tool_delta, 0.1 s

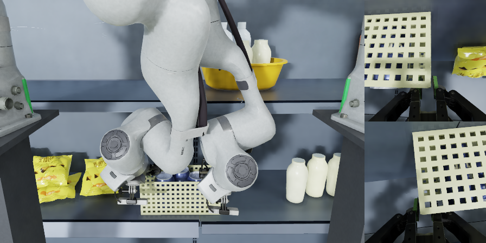R 113 451 886, -3 48 88, -100 -6 -1, 25. L -126 452 896, 7 61 79, -100 4 5, 25. Camera 565, 0 29 96, 100 0 0

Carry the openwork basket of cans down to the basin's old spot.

R503495501501501500499 L511506501499503500499
